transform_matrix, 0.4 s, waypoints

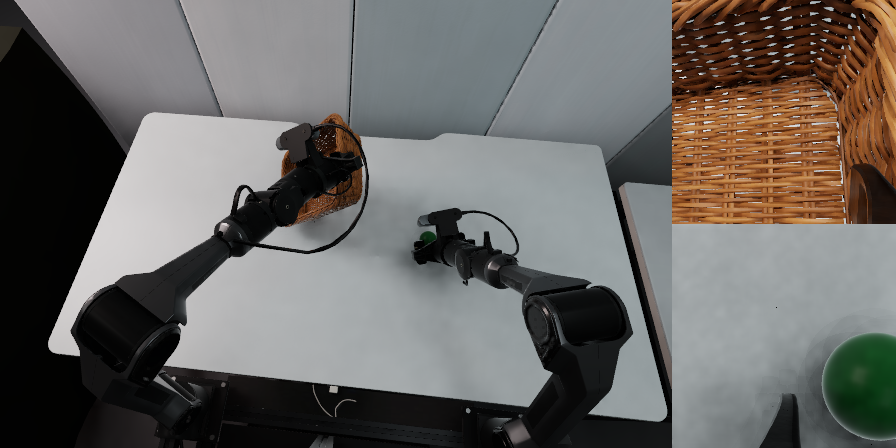R 405 -180 29, 51 17 -84, 31 -95 0, 70. L 451 40 284, 77 -45 -46, -8 -77 64, 12. Camera 14 16 886, 44 5 -90, 10 -99 0
right matrix: 0.801 0.309 0.513 0.405 0.260 -0.951 0.168 -0.180 0.540 -0.001 -0.842 0.029; gripper: 0.070
left matrix: 0.639 -0.076 0.766 0.451 0.452 -0.768 -0.453 0.040 0.623 0.636 -0.456 0.284; gripper: 0.012

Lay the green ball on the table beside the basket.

right matrix: 0.791 0.317 0.524 0.420 0.265 -0.948 0.174 -0.173 0.552 0.001 -0.834 0.016
left matrix: 0.522 0.162 0.837 0.468 0.714 -0.620 -0.325 0.064 0.466 0.768 -0.440 0.290; gripper: 0.000
